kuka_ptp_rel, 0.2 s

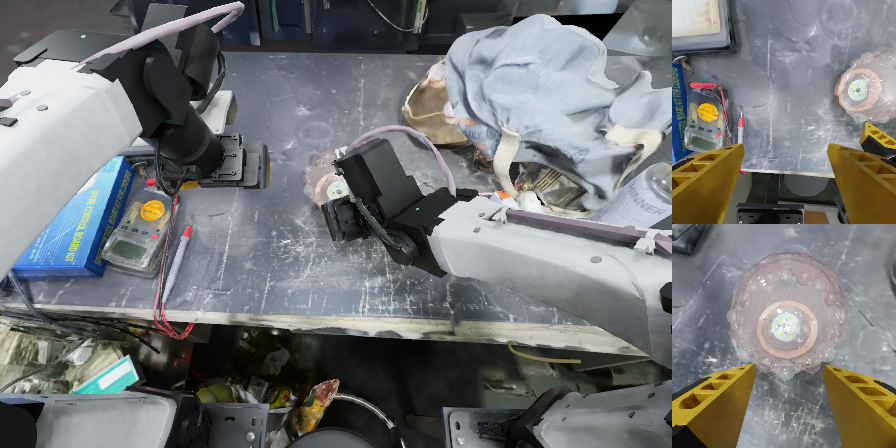R joints 38 94 50 -7 9 12, 334 -2 64, 58 26 -77, 39 -92 -1, 67. L joints -9 87 76 -63 -2 -10, 324 189 158, 27 1 -96, 3 -100 0, 84. Camera 35 15 571, 46 3 -89, 2 -100 -2

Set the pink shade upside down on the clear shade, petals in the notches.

R: PTP_REL {A1 0.66, A2 -5.59, A3 0.24, A4 -5.63, A5 0.48, A6 0.58}
R: GRIP(67.5)
L: GRIP(84.7)
